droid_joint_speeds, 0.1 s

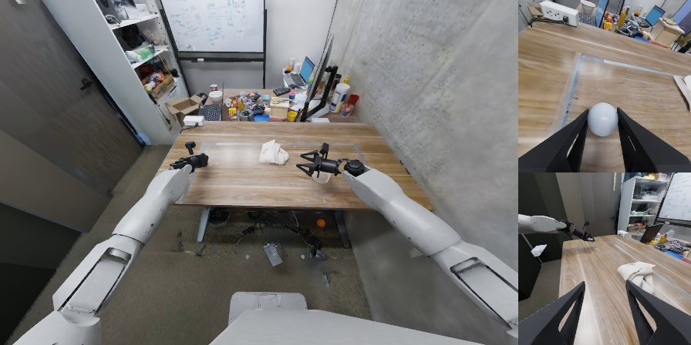R joints -26 -45 38 89 -44 -4 40, 647 -125 195, 41 90 -17, 91 -41 0, 62. L joints 24 40 -26 -74 63 26 -8, 773 384 75, 83 -12 -54, 1 -97 24, 42. Torso joints -205. Camera 159 58 715, 63 1 -78, 1 -100 0

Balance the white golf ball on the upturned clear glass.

[0.00, 0.00, 0.00, 0.00, 0.00, 0.00, 0.00, 0.29, -0.11, -0.17, 0.24, -0.12, 0.09, 0.16, -0.03, 1.00, 0.000]
